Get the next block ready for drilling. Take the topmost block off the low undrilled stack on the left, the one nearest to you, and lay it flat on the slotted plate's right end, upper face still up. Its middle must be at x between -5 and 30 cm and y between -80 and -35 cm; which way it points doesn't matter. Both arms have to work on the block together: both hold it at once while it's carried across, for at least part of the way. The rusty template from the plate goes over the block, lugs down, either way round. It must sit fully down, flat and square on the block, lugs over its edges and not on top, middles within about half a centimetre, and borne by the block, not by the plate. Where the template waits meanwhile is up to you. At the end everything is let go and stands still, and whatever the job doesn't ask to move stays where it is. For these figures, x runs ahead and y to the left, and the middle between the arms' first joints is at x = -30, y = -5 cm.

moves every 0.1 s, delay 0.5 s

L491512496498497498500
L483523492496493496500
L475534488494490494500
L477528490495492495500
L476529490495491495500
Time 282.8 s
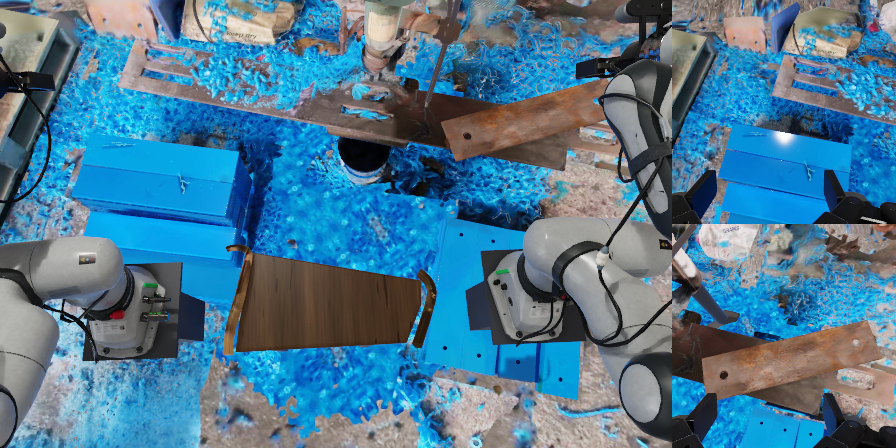C574 R631701388498589545600500504089e619653239 L352698377498588547600499505090e375653228

L475530491495491495500
L471535490494489494500
L476528493495491496500
L474529493495491496500
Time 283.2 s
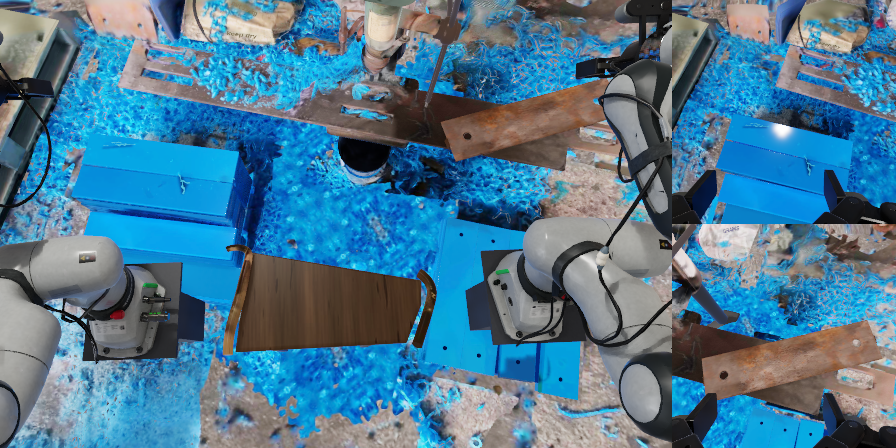C574 R631701388498589545600500504089e619653239 L347706374499590543599495512090e376652229

L473531493494491496500
L469535490494489495500
L474529492495491496500
L472530492494491496500
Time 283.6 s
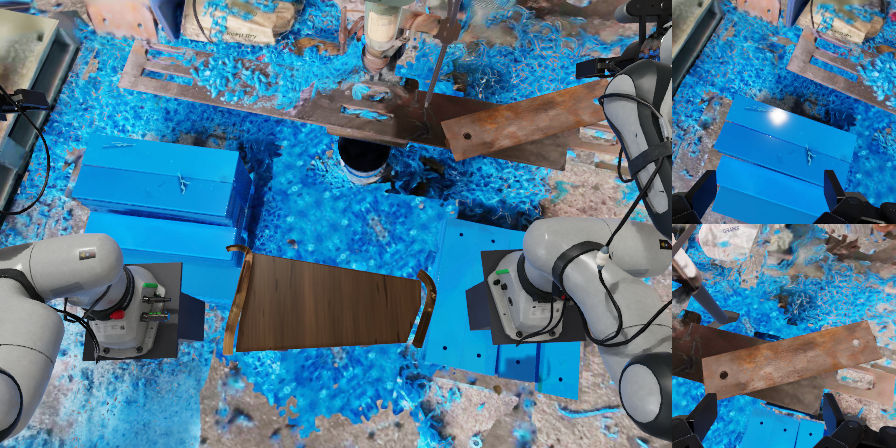C574 R631701388498589545600500504089e619653239 L341715371502593538597489521090e378649232

L471532491494491496500
L468536489493490496500
L473529492494492497500
L473531491494492497500
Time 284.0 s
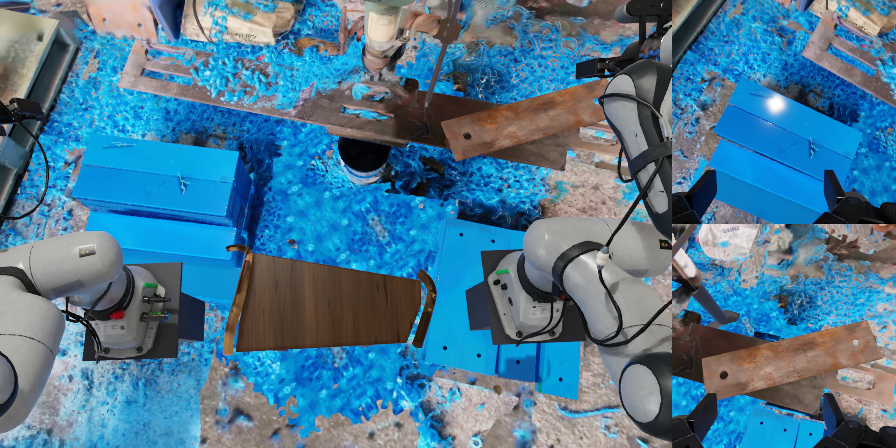C574 R631701388498589545600500504089e619653239 L335724368505594533594485531090e378645237

L473533490494491497500
L470537487494490496500
L474530489495492497500
L474532489495492496500
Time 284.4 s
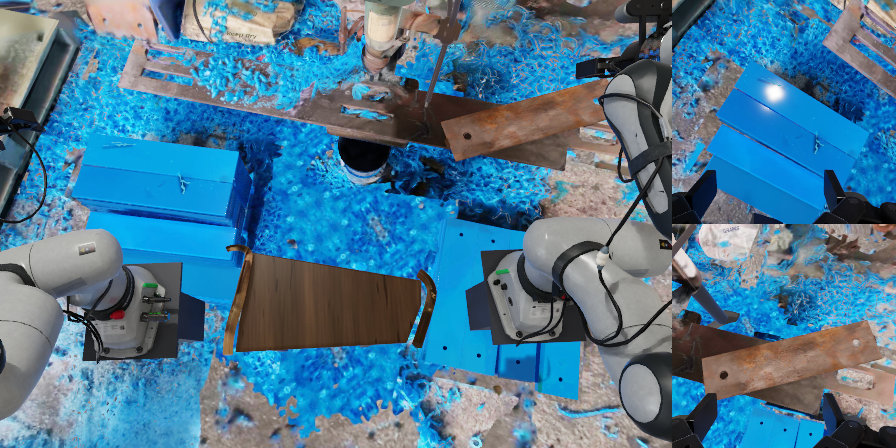C574 R631701388498589545600500504089e619653239 L328733365508596528590481540090e377640243

L474533488495492496500
L472537487495491495500
L476529490496494496500
L476531490496494495500
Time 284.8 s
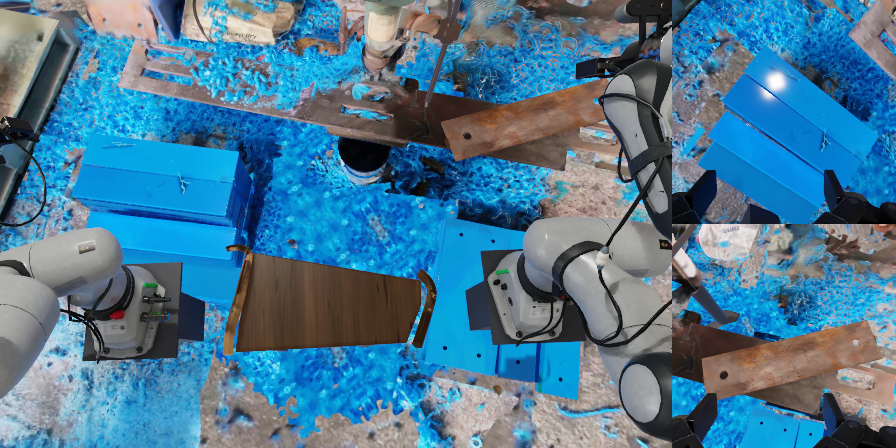C574 R631701388498589545600500504089e619653239 L323741362510596525585479548090e375636250

L475532491496493495500
L474536490497492494500
L478529494497494495500
L480532493497494495500
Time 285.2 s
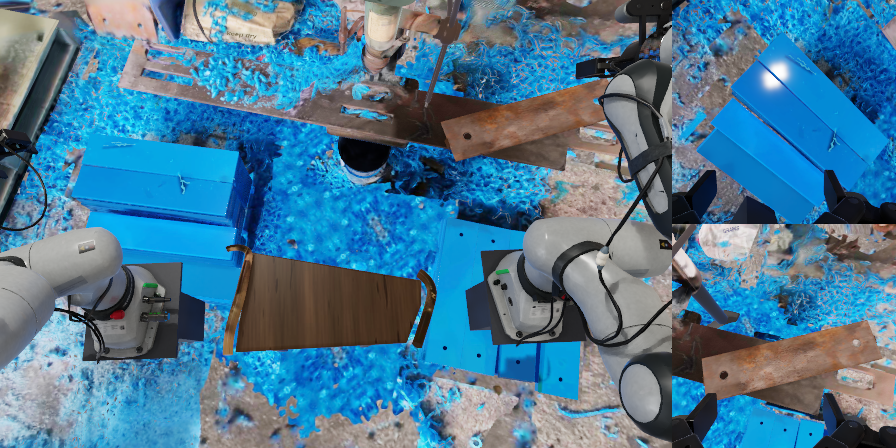C574 R631701388498589545600500504089e619653239 L317751358513597521579477556090e371632258

L481535494498494495500
L480540491498493494500
L482533492498495496500
L481535490498495496500
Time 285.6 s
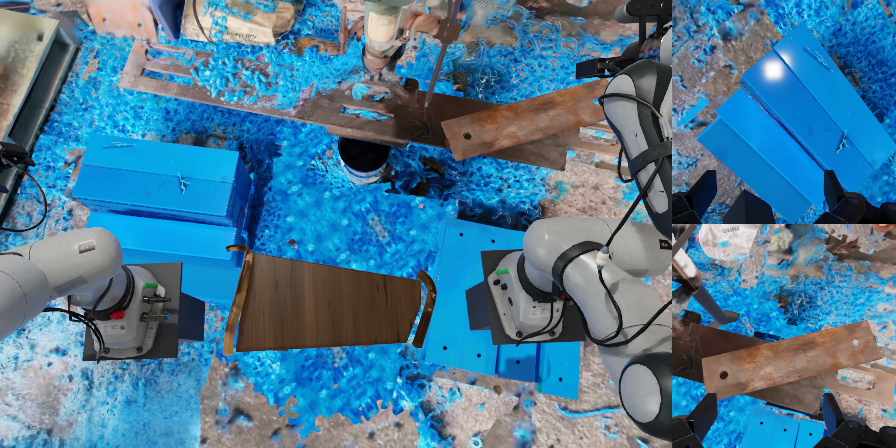C574 R631701388498589545600500504089e619653239 L312760353517597519573475564090e365629267

L481537490498495496500
L480541487499494495500
L481535487497496498500
L482537484496496498500
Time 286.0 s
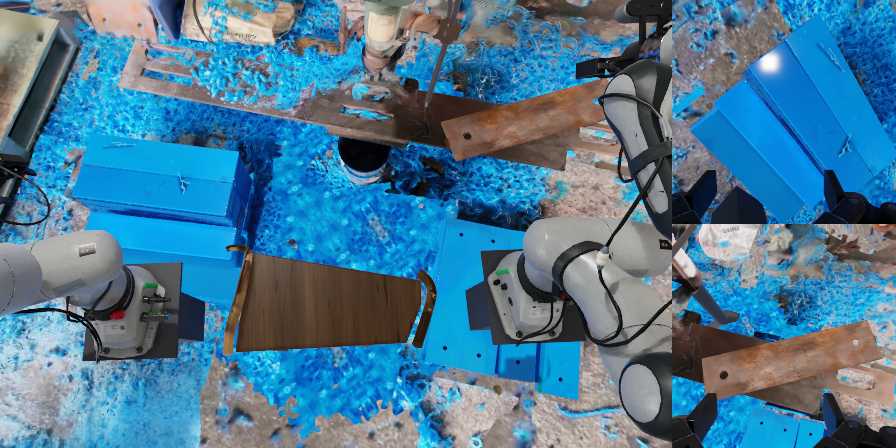C574 R631701388498589545600500504089e619653239 L308772349523595520565470570090e358627280

L484539486497496496500
L485542485499495495500
L487535487499497496500
L488538484500496495500
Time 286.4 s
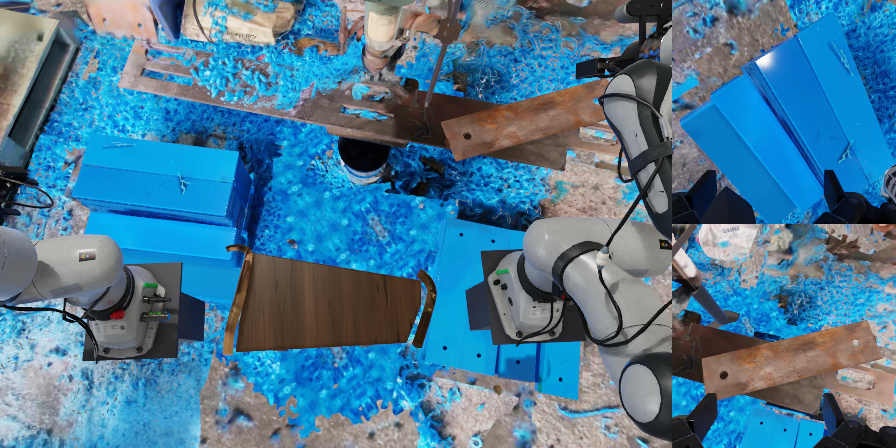C574 R631701388498589545600500504089e619653239 L305782346527594523557465575090e353628296

L490540485502495494500
L491543484503494494500
L492535487502496495500
L493537487503496495500
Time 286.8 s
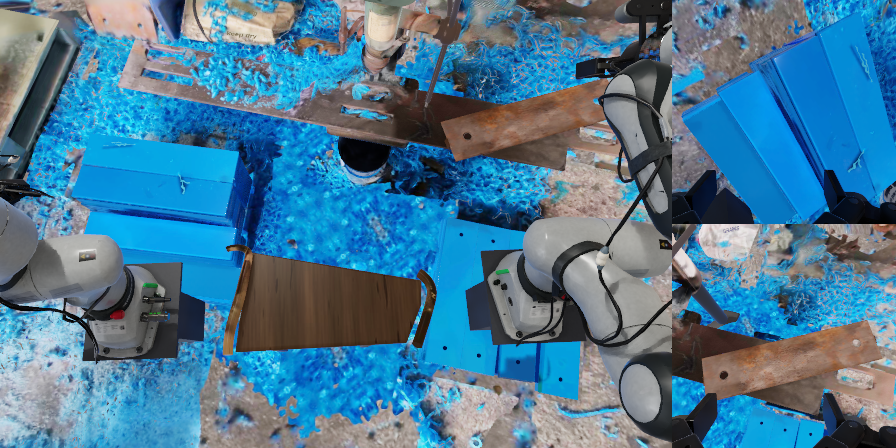C574 R631701388498589545600500504089e619653239 L302790342528593524551464578090e350632313

L493539488504495495500
L494543486506494495500
L495536488504496496500
L495538487504496495500
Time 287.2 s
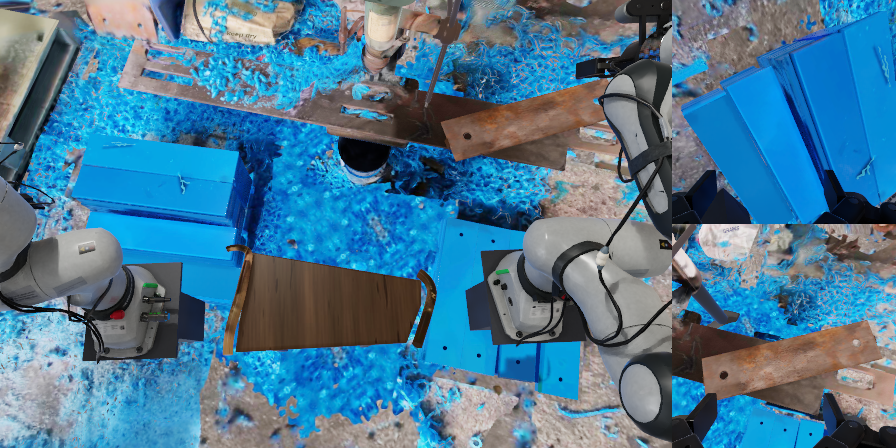C574 R631701388498589545600500504089e619653239 L300801337532591526544461581090e342641326

L494540488505495495500
L494544488506494495500
L495536489505495496500
L496539488505495496500
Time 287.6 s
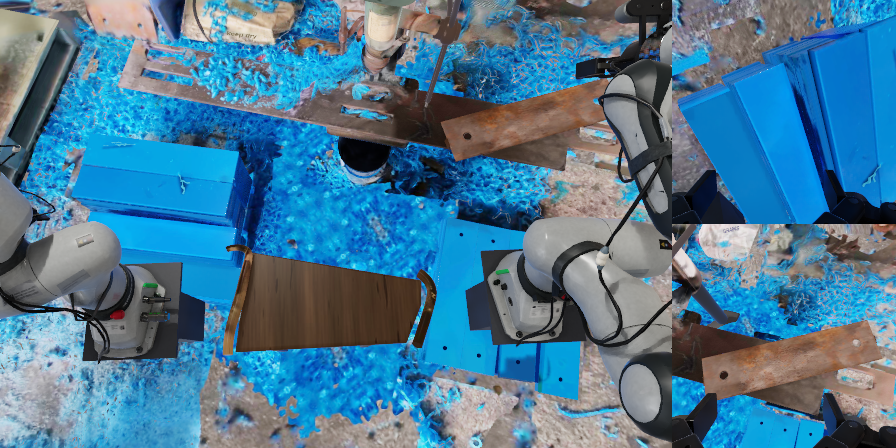C574 R631701388498589545600500504089e619653239 L299813331535588531536456582090e331651333

L496540488505495496500
L496544488506494496500
L496536490505496497500
L496539489505496497500
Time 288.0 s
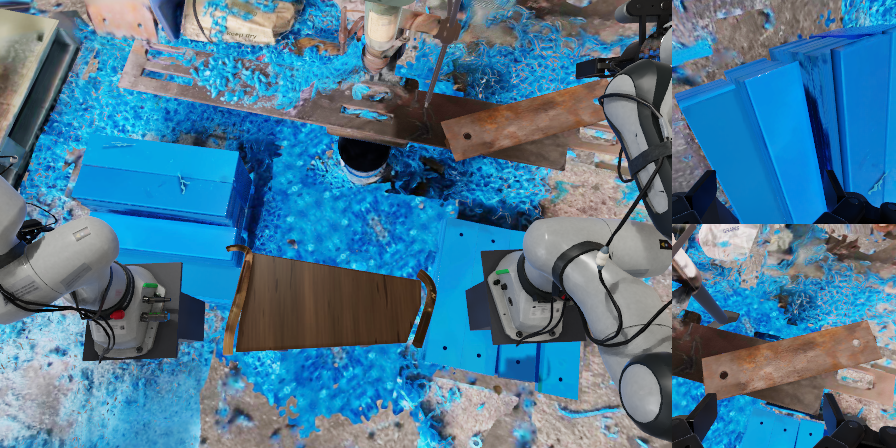C574 R631701388498589545600500504089e619653239 L299824327538585536529452583090e321662335

L496541489505495497500
L497545489506494497500
L498536492505496497500
L499539492505496498500
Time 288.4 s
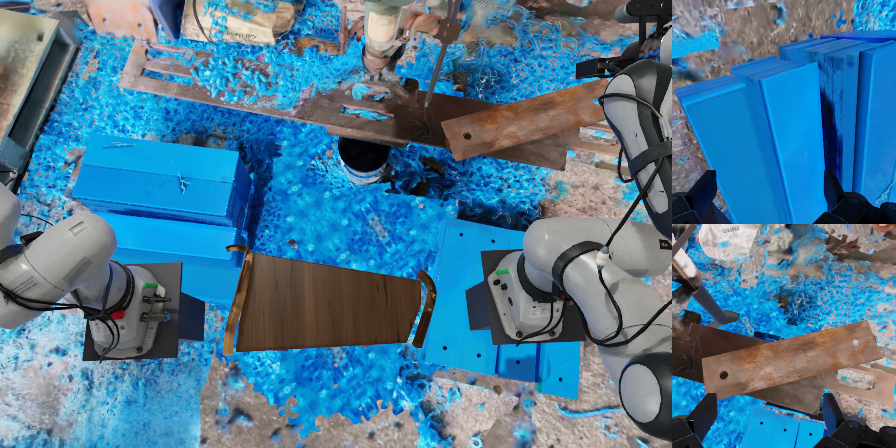C574 R631701388498589545600500504089e619653239 L298834322540582541522448583090e312673334

L499542494504496498500
L500544495504497499500
L501537497504498499500
L502534498504499500500
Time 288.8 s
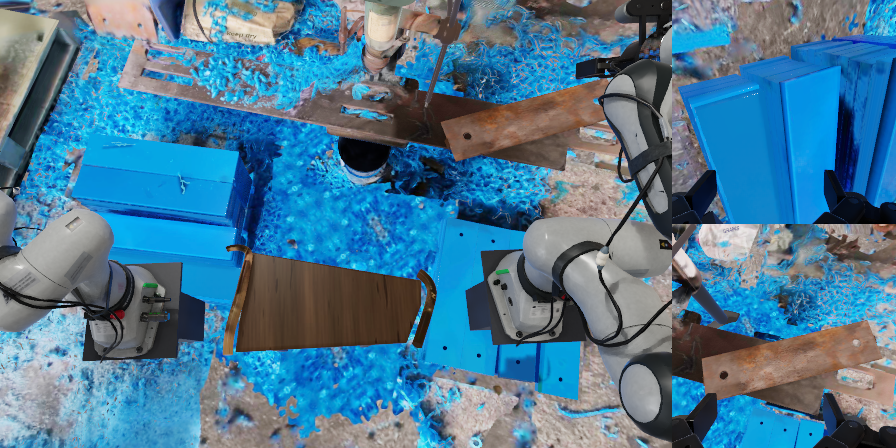C574 R631701388498589545600500504089e619653239 L298844318541580545516445582090e305684331

L502529500503499500500
L501525502503499501500
L501522504
L501518503
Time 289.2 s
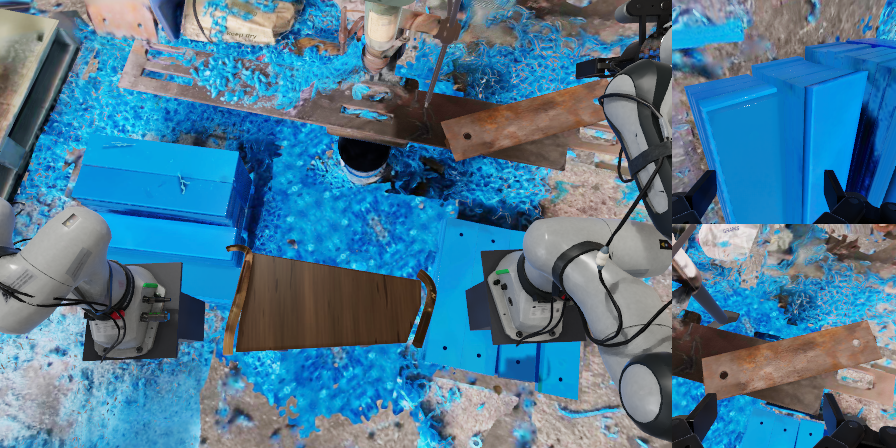C574 R631701388498589545600500504089e619653239 L299857315542577548511443582090e299696327

L500515502
L500513501
L499512501
L499512501
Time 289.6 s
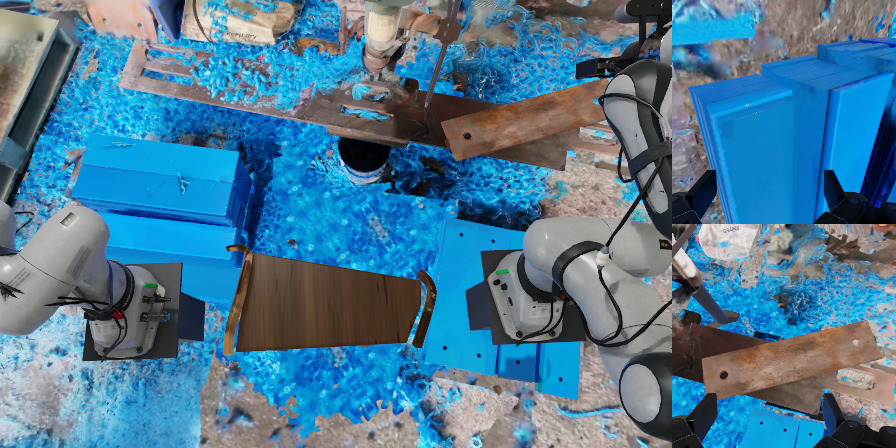C574 R631701388498589545600500504089e619653239 L300864314542576549509442581090e297704325

L500512501
L500510501
L499508501
L498505501
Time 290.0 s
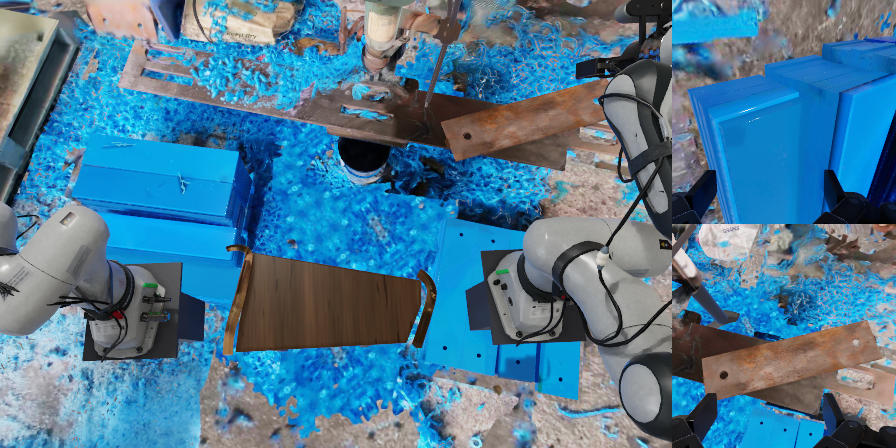C574 R631701388498589545600500504089e619653239 L301868315542576550509442581090e297708324

L497503501
L497502501
L498502500
L499502500
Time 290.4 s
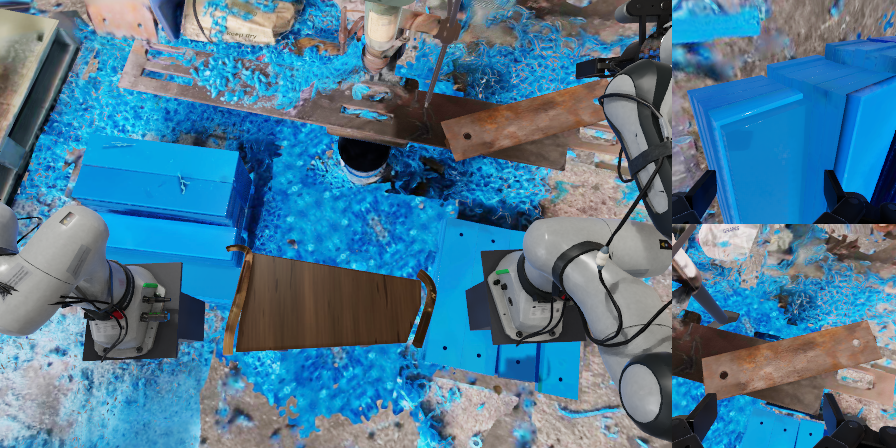C574 R631701388498589545600500504089e619653239 L302870315543575550509441580090e297710324

hold
hold
hold
hold
